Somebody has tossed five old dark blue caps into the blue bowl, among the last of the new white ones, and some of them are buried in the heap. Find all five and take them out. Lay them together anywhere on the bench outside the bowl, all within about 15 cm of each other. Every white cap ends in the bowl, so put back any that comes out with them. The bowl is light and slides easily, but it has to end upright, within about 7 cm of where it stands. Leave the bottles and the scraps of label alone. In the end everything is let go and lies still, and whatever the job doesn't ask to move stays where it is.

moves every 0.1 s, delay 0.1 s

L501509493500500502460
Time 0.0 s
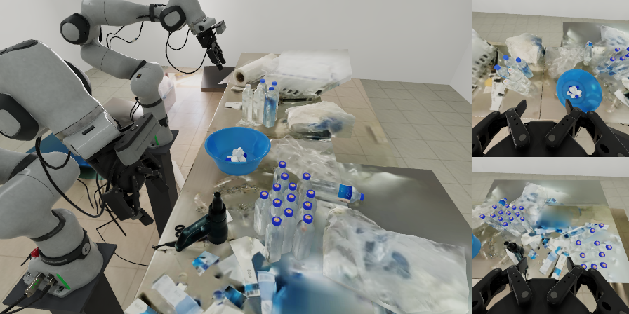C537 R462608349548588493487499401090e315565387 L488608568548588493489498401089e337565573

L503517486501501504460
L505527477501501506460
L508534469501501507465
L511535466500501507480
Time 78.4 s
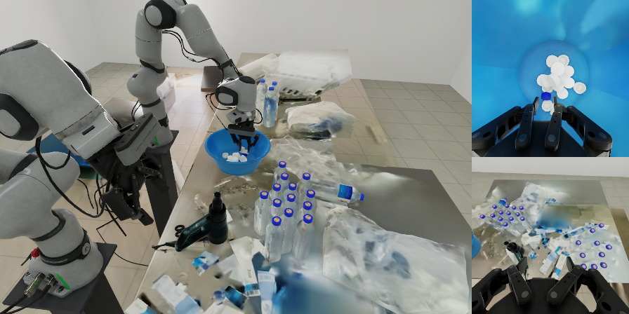C537 R462608349548588493487499401090e315565387 L511696527498600500404498527038e434546555

L503510502
L504510502
L504509502
L504509502
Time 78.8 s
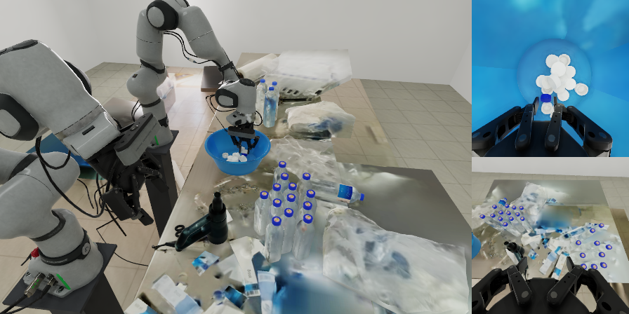C537 R462608349548588493487499401090e315565387 L511698527498600500404498527038e436547555

L504509502501502498500
L504508502501502498500
L504506502501502498500
L504503503501502498500
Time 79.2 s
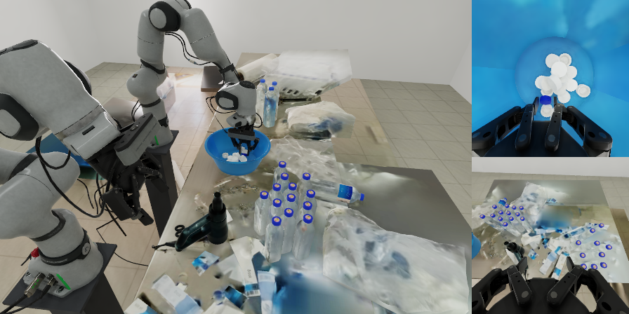C537 R462608349548588493487499401090e315565387 L511701526498600499404498527038e438548554

L504501503501502497500
L504500503501502497500
L503500503501502498500
L500501504
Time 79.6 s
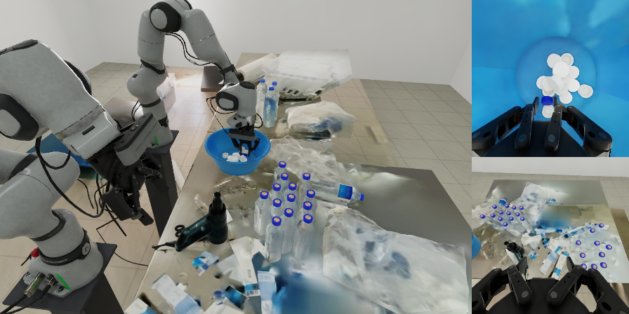C537 R462608349548588493487499401090e315565387 L512701526499600499404499527038e439549554

L499501504
L499501504
L499501503
L498500502
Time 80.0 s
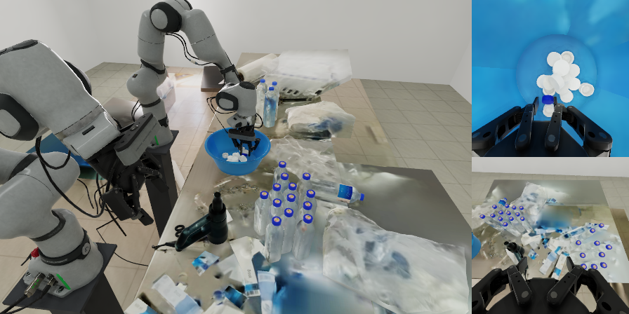C537 R462608349548588493487499401090e315565387 L512701527500600500404500529038e439549554

L498500500
L498499500
L498499500
hold
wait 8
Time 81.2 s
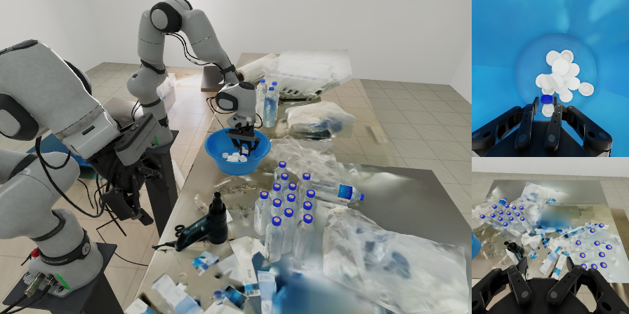C537 R462608349548588493487499401090e315565387 L512702527500600500404499528038e439549554

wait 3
L499498499500500500462
L499499499500500500462
L499499499500500500462
L499500499500500500473
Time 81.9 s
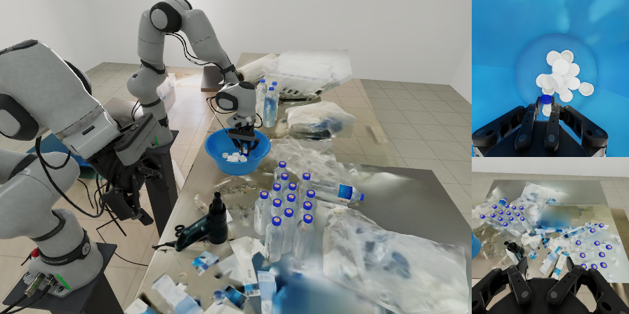C537 R462608349548588493487499401090e315565387 L512701527500600500404500528027e439549554

L499500499500500500473
L499500499500500500473
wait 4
L501493500
L501485500
L500471500
L498459501
L490447503
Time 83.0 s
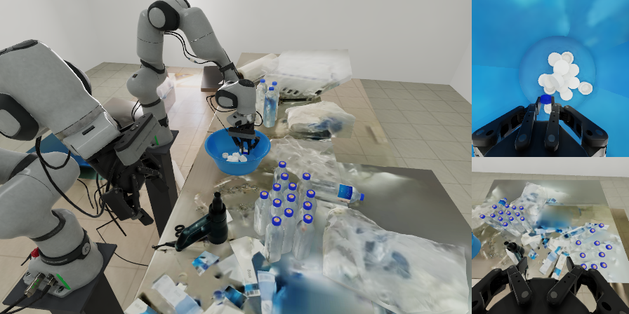C537 R462608349548588493487499401090e315565387 L513697527501600500404501528027e435547555

L483440505
L469443509
L458449512
L453459512
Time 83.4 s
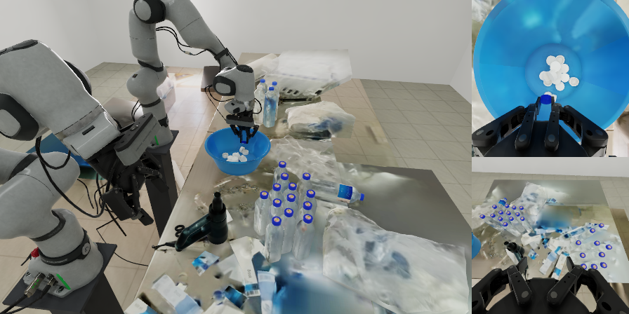C537 R462608349548588493487499401090e315565387 L510682529501600502404501529027e422541558

L453466511497500502490
L466478506497500502490
L479487501497501502490
L490495497497501502490
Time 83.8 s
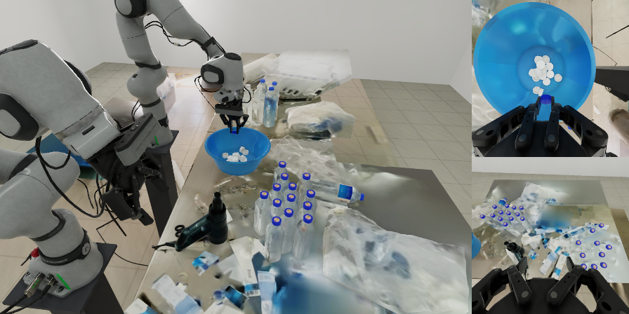C537 R462608349548588493487499401090e315565387 L499672533502600503404501528027e406538563

L495499494497501503490
L498501493497501503490
L499500493497501503490
L500500494497501502490
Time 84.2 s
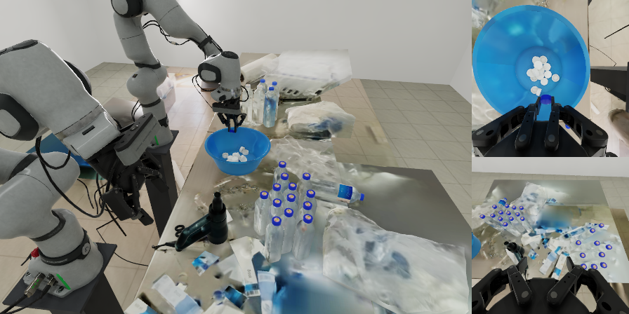C537 R462608349548588493487499401090e315565387 L496671533502600502404501528027e403537564

L502500497
L503499499
L504499500
L504500500
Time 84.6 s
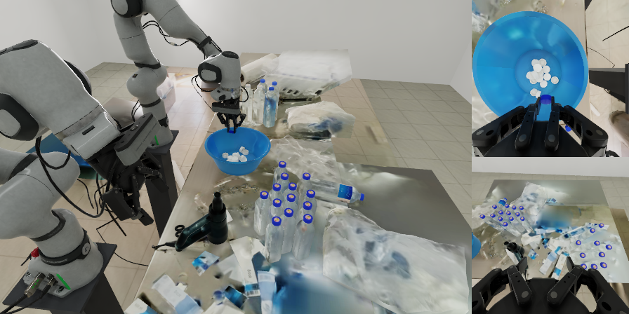C537 R462608349548588493487499401090e315565387 L496671532500600500404500529027e403537563

L503500500
L502501500
L501502499
L501502499
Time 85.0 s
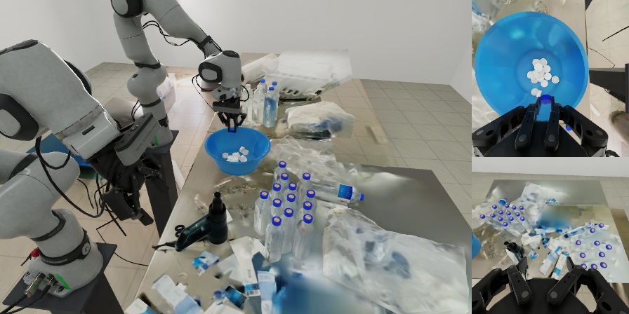C537 R462608349548588493487499401090e315565387 L496671532501600500404500529027e403537563

L501502499
L501502500
hold
hold
hold
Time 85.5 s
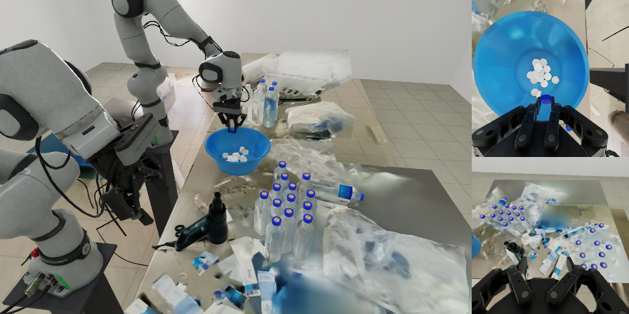C537 R462608349548588493487499401090e315565387 L497671532500600500404500529027e404537563

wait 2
L504498511500498500490
L508497522500496500490
L512496535500494500490
L513496544500492500490
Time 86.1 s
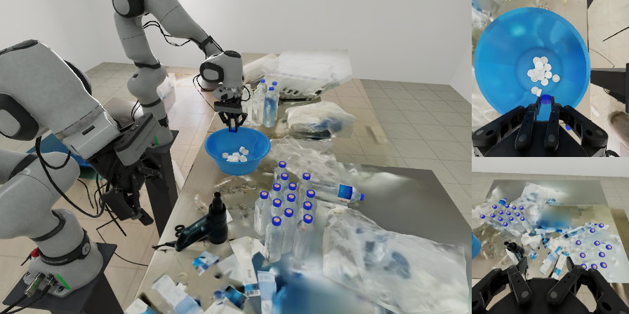C537 R462608349548588493487499401090e315565387 L498671535500600500404500526027e404537563

L513496547500492500490
L510496548501492501490
L508496549501493501490
L506497549501493501490
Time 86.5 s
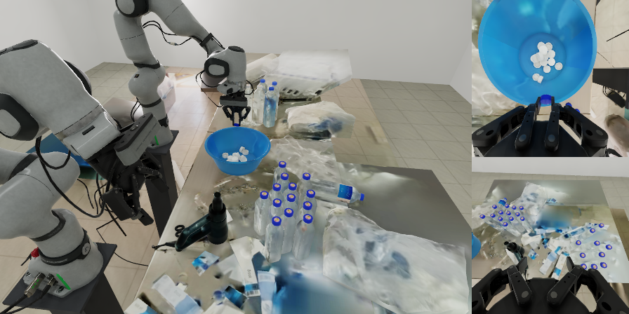C537 R462608349548588493487499401090e315565387 L502670548500600499402500517027e405537565

L504498551502493500490
L502499552502493500490
L501499553502493500490
L500500554503493500490
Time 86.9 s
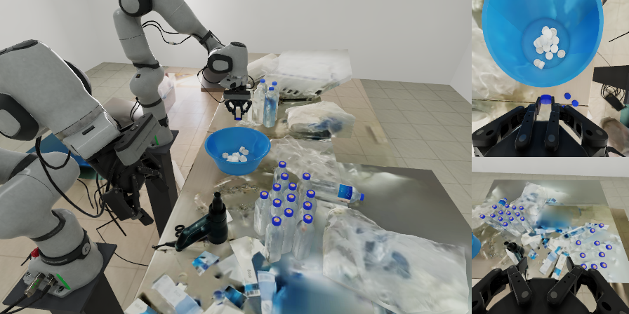C537 R462608349548588493487499401090e315565387 L504669562500600498400500508027e405537567

L500501554503493501490
L500503554503493501490
L500514549503493501490
L500525545504493501490
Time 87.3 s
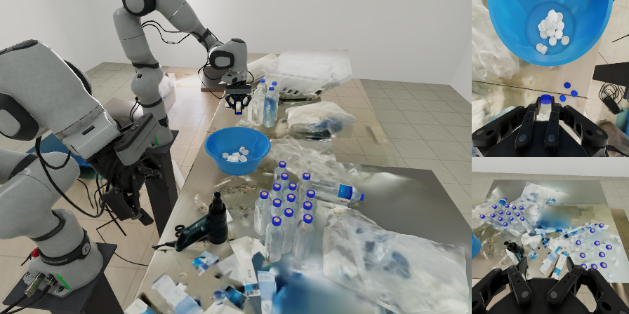C537 R462608349548588493487499401090e315565387 L504670576500600497400500499027e406537569

L500532540504494501490
L501541529504494500490
L502547520504494500490
L501545512503494500490
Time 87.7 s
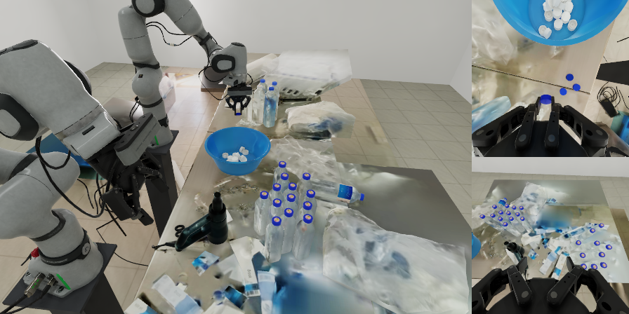C537 R462608349548588493487499401090e315565387 L504678587500600498400500490027e413539570

L500547505502495500490
L500547502502496500490
L500542500501497499490
L500538499
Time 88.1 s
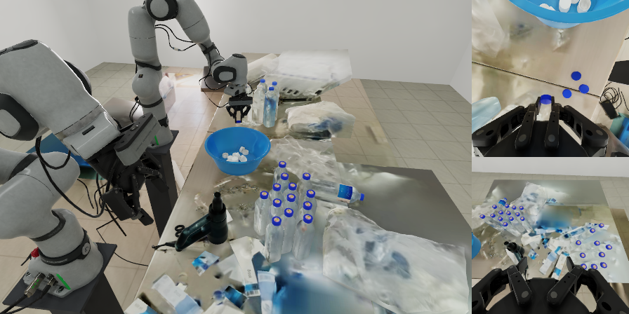C537 R462608349548588493487499401090e315565387 L504691589499600499401499487027e425542571

L501529497
L501521497
L502512498
L503506499
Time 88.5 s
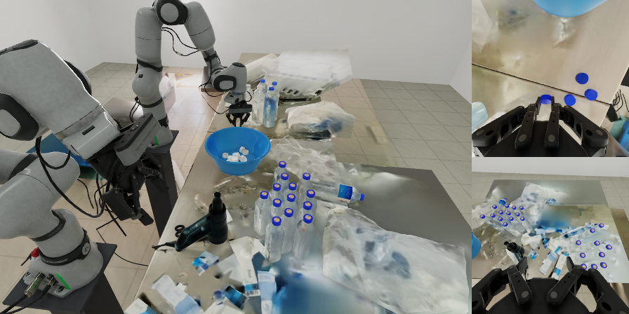C537 R462608349548588493487499401090e315565387 L504701589499600500401499485027e433545571

L503502499501500499514
L502500499500500499511
L502500499500500499511
L501500499500500499507
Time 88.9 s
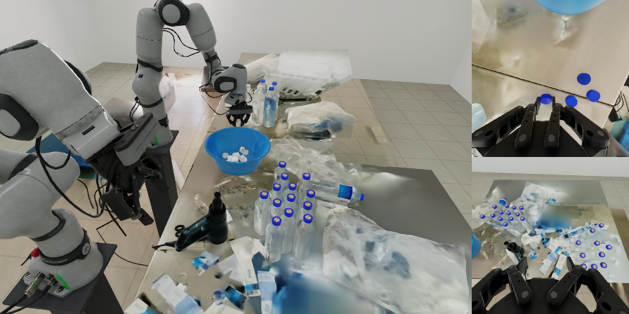C537 R462608349548588493487499401090e315565387 L504702589499600500401499485035e435546571

hold
hold
hold
hold
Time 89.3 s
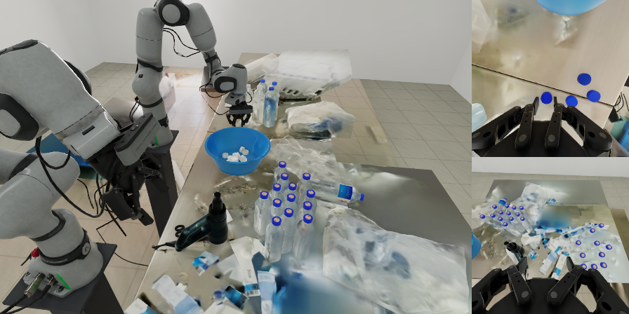C537 R462608349548588493487499401090e315565387 L504702589499600500401499485038e435546571

hold
hold
hold
L498488500
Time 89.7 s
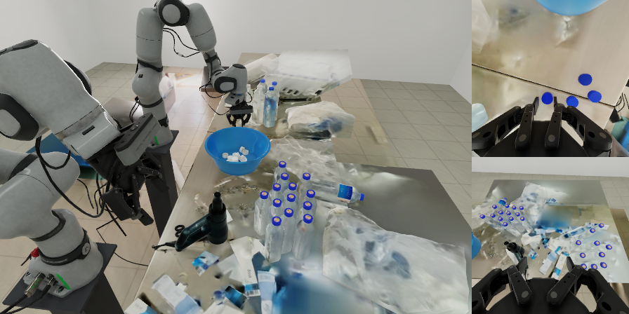C537 R462608349548588493487499401090e315565387 L505702589499600500401499485038e434546571

L498477500
L498455500500498500492
L498435500500495500492
L496419496501492500492
L493411492502490500500
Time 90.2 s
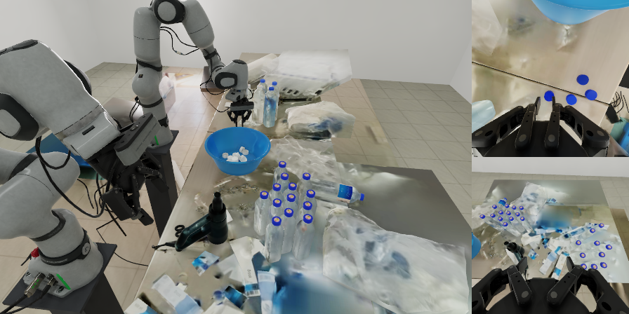C537 R462608349548588493487499401090e315565387 L506694588500600499401500483030e428543571

L489425480502490500500
L486443469502491501500
L485460462503492501500
L483478457503492502500
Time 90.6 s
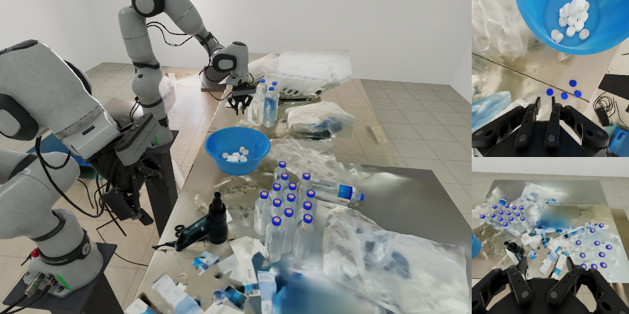C537 R462608349548588493487499401090e315565387 L507674582501600497403500474029e411538570

L482488455503492502500
L482493455503492502500
L482493455503492501500
L483492455503492501500
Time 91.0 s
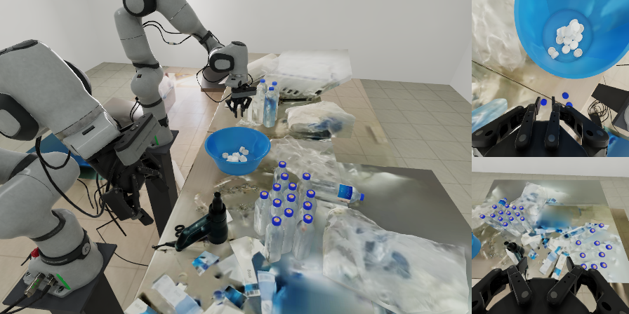C537 R462608349548588493487499401090e315565387 L504671568500600498405499468029e406537568

L483491455503491501500
L483491454502491500500
L483492454502491500500
L483492454502491500500
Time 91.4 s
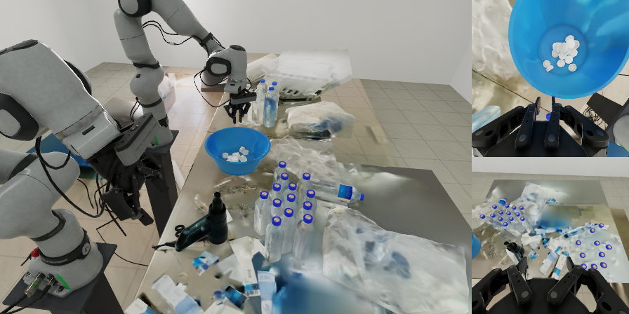C537 R462608349548588493487499401090e315565387 L502671553500600499408500461029e405537565

L484497454501490500500
L484503455501490500500
L485508456501490500500
L488518463500491500500
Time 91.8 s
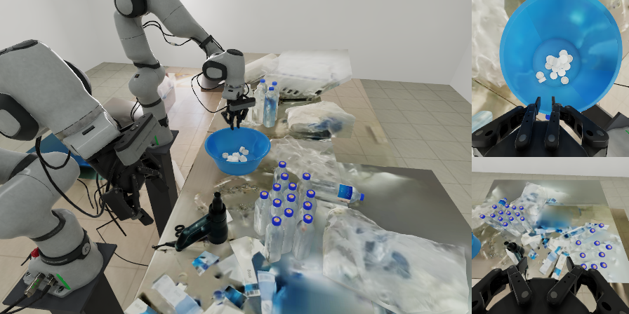C537 R462608349548588493487499401090e315565387 L499672539500600500411500455029e405537563

L492526470500491500500
L495530478500492501500
L496529483501493501500
L498520488501494501500
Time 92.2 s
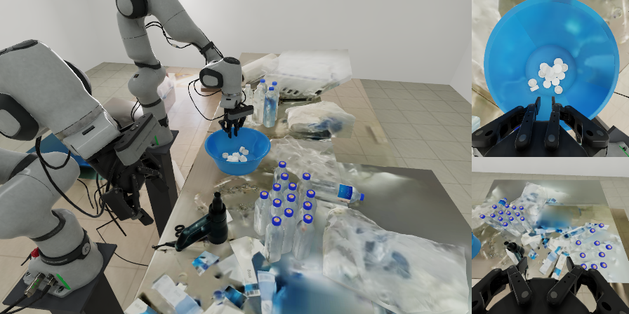C537 R462608349548588493487499401090e315565387 L497678530500600500414500449029e409538561

L499516491501495500500
L500512493501496500500
L500510494501497500500
L500509495
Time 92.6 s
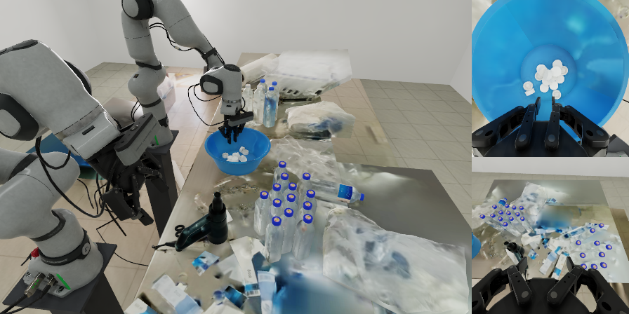C537 R462608349548588493487499401090e315565387 L496684528499600499415499447029e414539560

L500509495
L500509494
L500509494
L500508494
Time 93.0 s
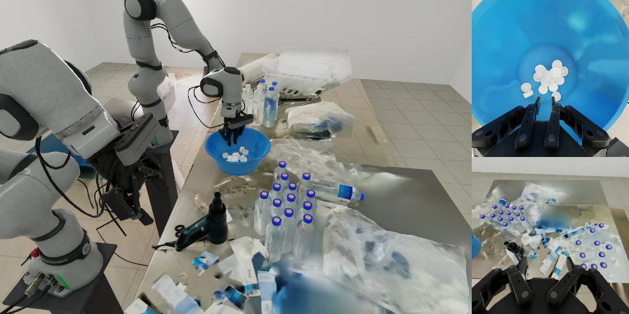C537 R462608349548588493487499401090e315565387 L496687527499600499416498446029e417540559

L500505496
L501503497
L501501498
L502499498502498499500
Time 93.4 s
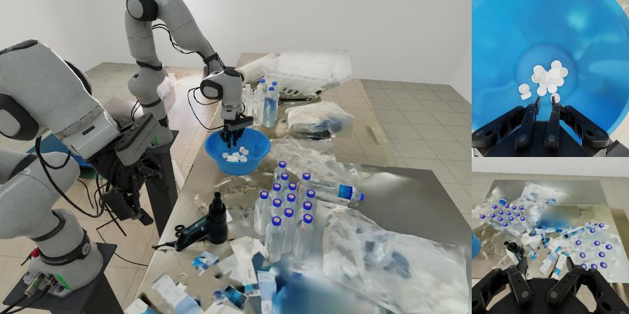C537 R462608349548588493487499401090e315565387 L496689527499600498416498446029e419540559

L502499498502498499500
L501499498
hold
L502499500
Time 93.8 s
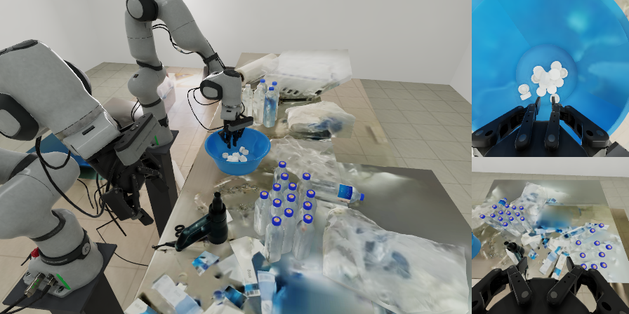C537 R462608349548588493487499401090e315565387 L495689526499600499416499445029e419540558

L503499502
L503499503
L502500503
L500500502
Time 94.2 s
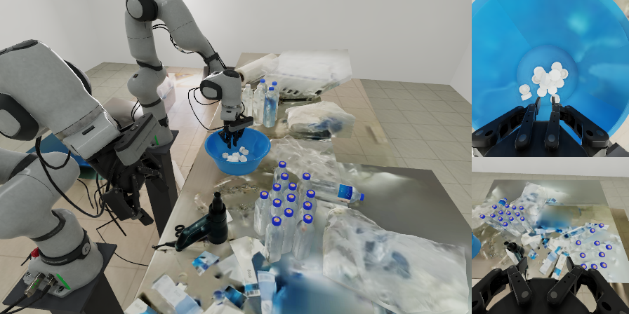C537 R462608349548588493487499401090e315565387 L496688526500600500417500445029e419540558

hold
hold
hold
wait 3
L500508501500505500486
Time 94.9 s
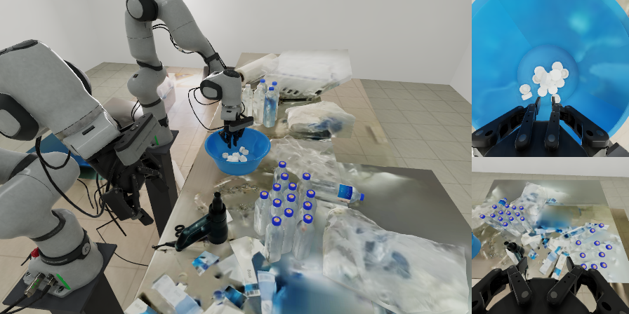C537 R462608349548588493487499401090e315565387 L496688526500600500417500445029e419540558

L500515502500510500486
L501521501500510500486
L502524501500507500500
L503523500499505500500
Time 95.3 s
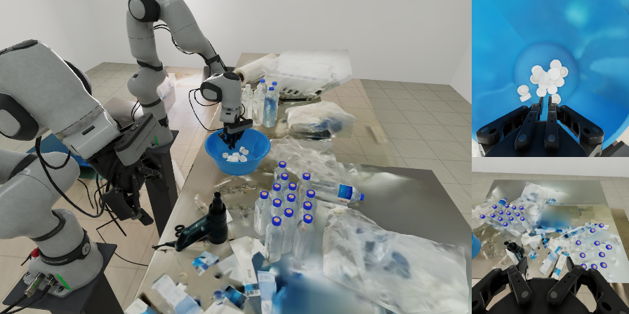C537 R462608349548588493487499401090e315565387 L495692526499600501414500449016e421541558

L504520499499503499500
L504515499499503499500
L504511499
L507506494
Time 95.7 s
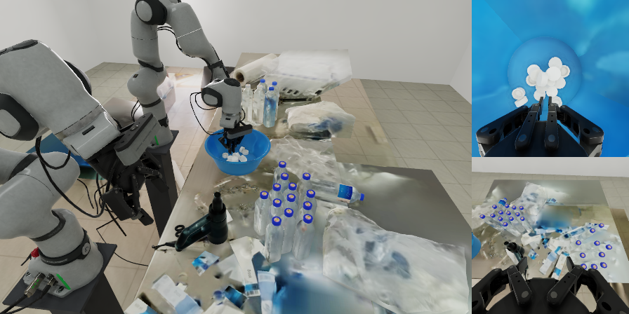C537 R462608349548588493487499401090e315565387 L495698527498600501413499451016e427543557

L510502489
L513500482
L514500478
L514501475
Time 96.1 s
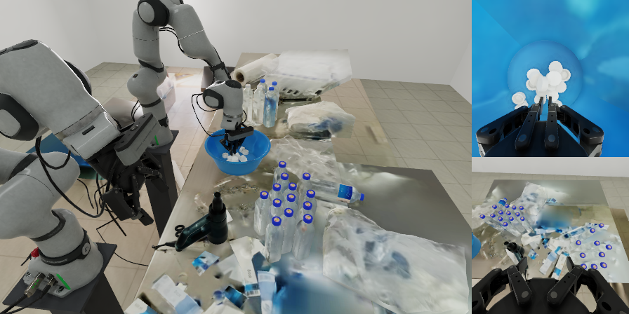C537 R462608349548588493487499401090e315565387 L497698524499600501412499453016e429544556

L513501475
L513502475
L512501476
L510501479
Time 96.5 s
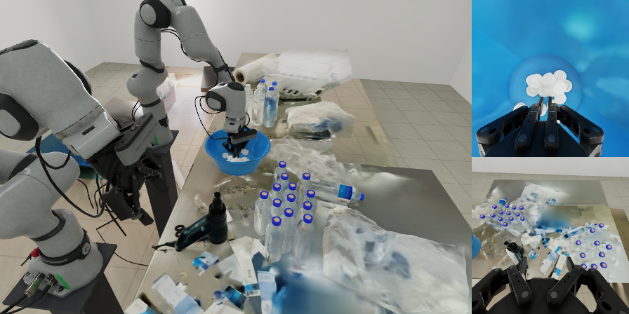C537 R462608349548588493487499401090e315565387 L501698517500600501412500453016e432546553

L509501482
L505500488
L503500492
L501499496
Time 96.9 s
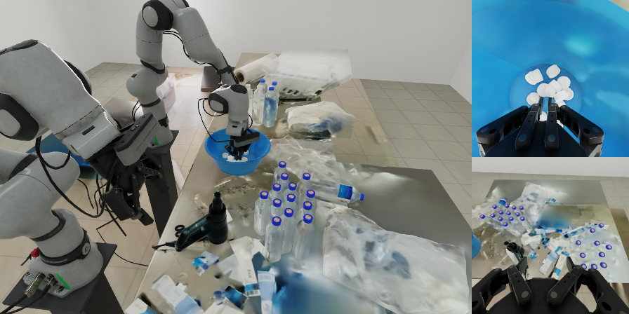C537 R462608349548588493487499401090e315565387 L503699513500600501412500453016e434547552

L500499497
L500488497
L500477497
L496466506499499500523
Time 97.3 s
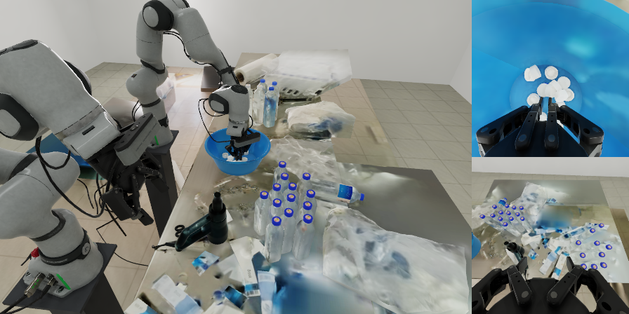C537 R462608349548588493487499401090e315565387 L504699513499600501412500453016e434547552

L491455515499499499523
L487460519499499499523
L483469520498500499512
L481481517
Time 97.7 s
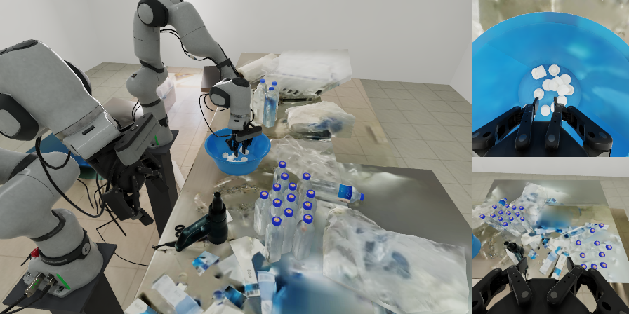C537 R462608349548588493487499401090e315565387 L505691515500600503412501452038e430544554

L481490515497501501500
L483493513497500501500
L485493512497500501500
L486492511497500500500
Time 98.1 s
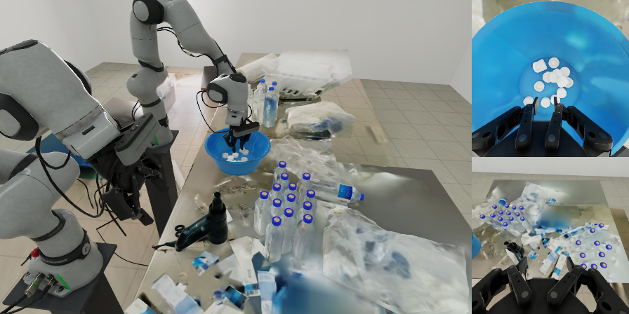C537 R462608349548588493487499401090e315565387 L502689519500600503412501452038e425542555

L487491509496501500500
L488491506496501500500
L490491505496501500500
L491491504497500499500
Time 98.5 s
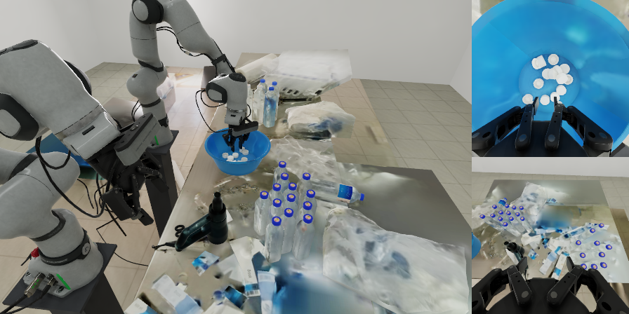C537 R462608349548588493487499401090e315565387 L501689521499600503412501452038e424542556

L491491503497500499500
L491492503497500499500
L492492503497501499500
L495494502
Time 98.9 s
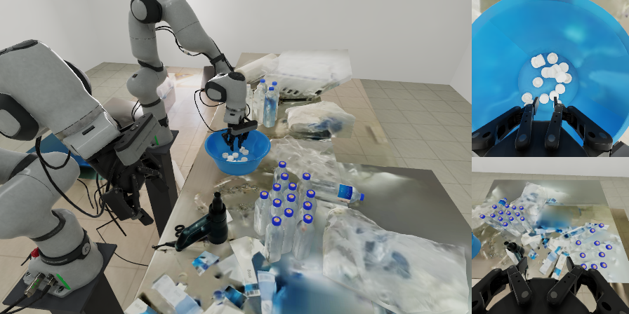C537 R462608349548588493487499401090e315565387 L500688521499600502412500452038e423541556

L498496500
L500499498
L501501497
L502503497
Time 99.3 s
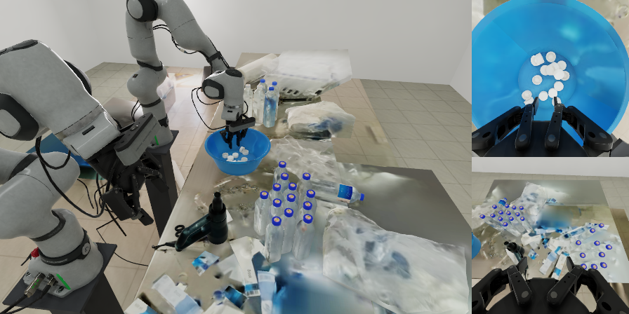C537 R462608349548588493487499401090e315565387 L499686522500600501412500453038e419540558

L502503498
L502503499
L502503499
L502503499
L502503499
L502503499
L502503499
L502503499
L503502499
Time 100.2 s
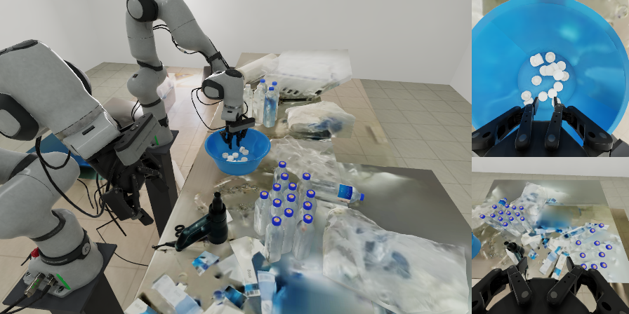C537 R462608349548588493487499401090e315565387 L498686522500600500412500453038e420540557

L503500499
L503499499
L502499500
hold
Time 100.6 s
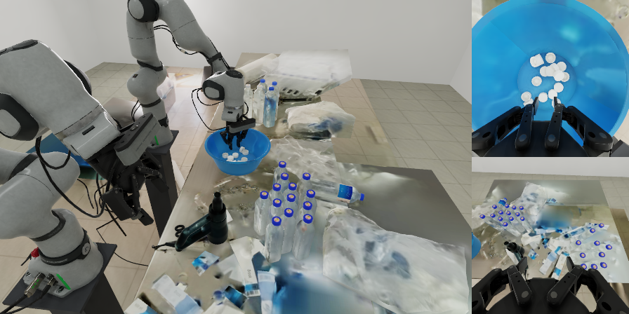C537 R462608349548588493487499401090e315565387 L499687521500600500412500453038e421541557

hold
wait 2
L501500498500491501500
L503500495500483501500
L504500492500477501500
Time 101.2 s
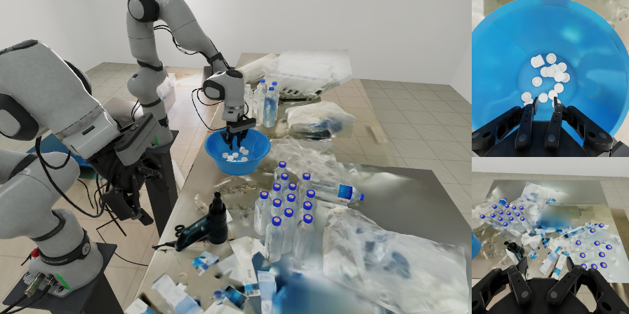C537 R462608349548588493487499401090e315565387 L499687521500600500413500450038e421541557

L505501490501474501500
L504501489501473501500
L504501487501472501500
L503501486501472501500
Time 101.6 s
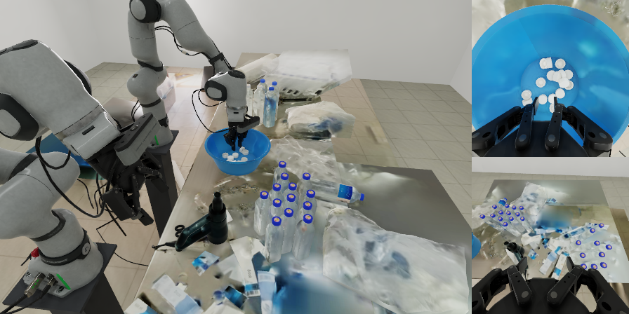C537 R462608349548588493487499401090e315565387 L502687519500600499429500430038e423541557

L503501486501472501500
L503501486501472501500
L503500487501472501500
L503500487501472501500
